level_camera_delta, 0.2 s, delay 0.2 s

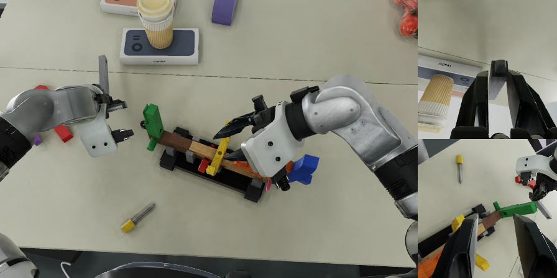R 24 467 200, -79 60 -7, -49 -57 66, 29. L -200 587 337, -2 86 51, -97 11 -22, 14. Camera 683, 0 91 41, 100 0 0

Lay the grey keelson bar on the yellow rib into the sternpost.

R500503500500500499501 L521439485493519479486
